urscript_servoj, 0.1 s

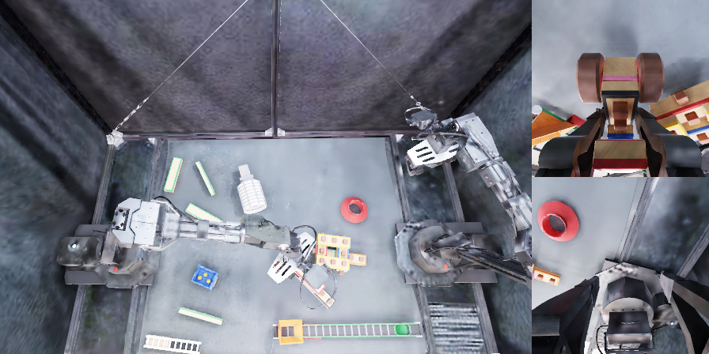R joints -71 -29 27 1 92 0, 193 -397 232, 0 0 -100, 35 -94 0, 59. L joints -1 28 -9 -14 58 47, -55 -53 83, -21 -21 -95, 73 -69 -1, 31. Camera -188 18 1056, 40 2 -92, 0 -100 -2
servoj([-1.2357, -0.5057, 0.4709, 0.0111, 1.5977, -0.0047]) # right
rq_move(2) # right
servoj([-0.0220, 0.4957, -0.1594, -0.2486, 1.0175, 0.8269]) # left
rq_move(122) # left

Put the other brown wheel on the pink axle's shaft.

rq_move(0) # right
servoj([-0.0177, 0.5206, -0.1332, -0.2514, 0.9813, 0.8607]) # left
rq_move(255) # left
